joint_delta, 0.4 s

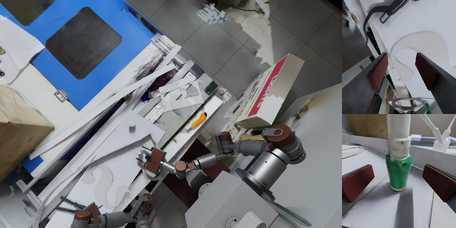R joints 116 -105 -149 -73 -42 49 60, 463 128 42, 90 33 -30, 34 -94 0, 78. L joints -118 -102 72 -116 28 137 -45, 385 518 104, 0 0 -100, 98 -21 0, 44. Camera 365 -59 1271, 11 -11 -99, -72 -69 0

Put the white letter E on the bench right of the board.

R467524501407528540438499 L500500500500500500500501
